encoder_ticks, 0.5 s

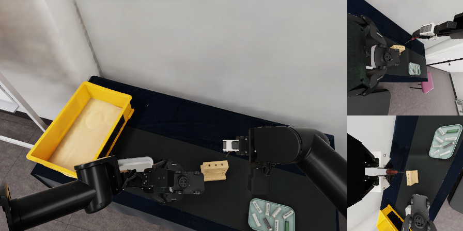R joints -71 -23 88 -62 73 -44 30, 629 -63 216, 40 19 -90, -32 95 5, 21. L joints -22 45 -61 -94 14 15 -20, 445 70 192, 38 -63 -68, -92 -29 -25, 76. Camera 179 20 1058, 51 17 -84, 31 -95 0
1241,1790,3053,1340,2879,1550,2390,21,1792,2560,1354,983,2209,2222,1816,76

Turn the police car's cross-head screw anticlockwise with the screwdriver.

1242,1844,3030,1385,2819,1498,2493,0,1792,2560,1354,983,2209,2222,1816,36
